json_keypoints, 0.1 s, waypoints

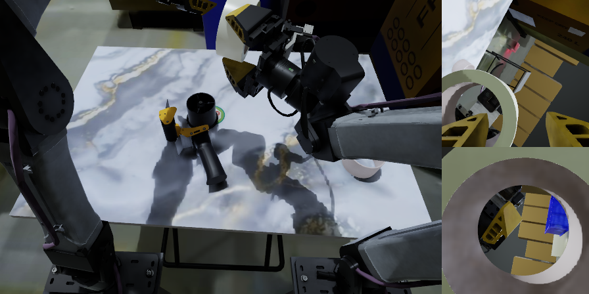R 337 1 285, 62 77 17, 19 6 -98, 94. L 412 33 341, 20 -88 -43, 51 -28 81, 46. Camera -76 4 565, 56 2 -83, 3 -100 -1
{"right": {"points": [262.7, -90.6, 264.6, 326.2, -2.2, 340.6, 348.2, 4.7, 229.4]}, "left": {"points": [387.3, 138.0, 393.4, 428.7, 23.5, 368.0, 395.0, 41.9, 314.8]}}

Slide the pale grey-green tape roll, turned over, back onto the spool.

{"right": {"points": [264.9, -92.2, 261.7, 328.0, -6.7, 339.7, 352.8, 1.9, 233.6]}, "left": {"points": [389.0, 140.1, 394.7, 429.4, 24.2, 374.1, 395.8, 40.8, 319.9]}}
